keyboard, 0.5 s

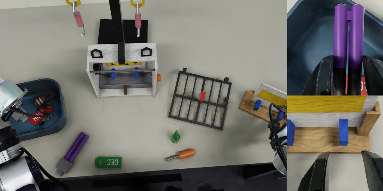R 363 652 210, 34 67 66, 89 1 -46, 29. L -352 604 257, -46 83 31, 63 6 77, 26. Camera 709, 0 91 41, 100 0 0

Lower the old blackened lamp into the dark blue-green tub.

R> x1 L> a5 f47 s6 k2 q5 l6 x14
